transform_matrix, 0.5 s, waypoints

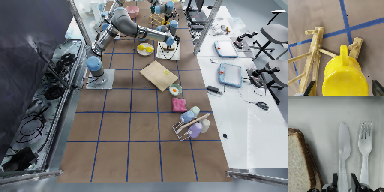R 696 -13 45, -1 0 -100, -14 -99 0, 25. L 705 472 88, 2 51 -86, -23 -84 -50, 87. Camera 423 -1126 1010, 1 49 -87, 100 0 1
right matrix: 0.991 -0.136 -0.009 0.696 -0.136 -0.991 0.005 -0.013 -0.009 -0.003 -1.000 0.045; gripper: 0.025
left matrix: 0.974 -0.226 0.017 0.705 -0.203 -0.836 0.510 0.472 -0.101 -0.501 -0.860 0.088; gripper: 0.087

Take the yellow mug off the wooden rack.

right matrix: 0.991 -0.136 -0.009 0.696 -0.136 -0.991 0.005 -0.013 -0.009 -0.004 -1.000 0.046; gripper: 0.024
left matrix: 0.974 -0.227 0.014 0.705 -0.202 -0.836 0.510 0.473 -0.104 -0.499 -0.860 0.085; gripper: 0.048
